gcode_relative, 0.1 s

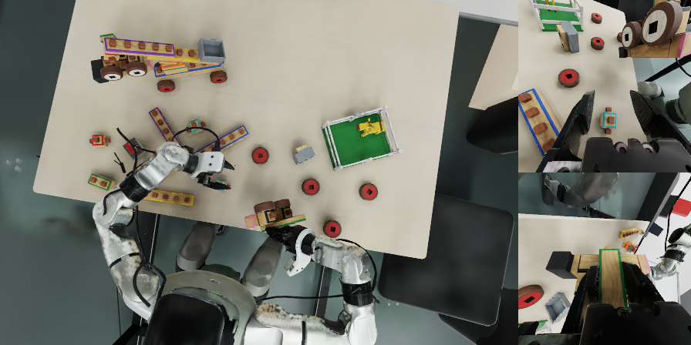R 195 -111 131, 6 75 -66, -25 65 72, 31. L 291 35 116, -7 -82 -56, -96 -10 26, 51. Camera 268 -50 935, 7 1 -100, 25 -97 0

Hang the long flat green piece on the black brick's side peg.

T1 G91 G1 X-0.8 Y-0.5 Z-5.7 A-3.4 B-2.1 C0.4 S0.0
T2 G91 G1 X0.0 Y0.0 Z0.0 A0.0 B0.0 C0.0 S51.1
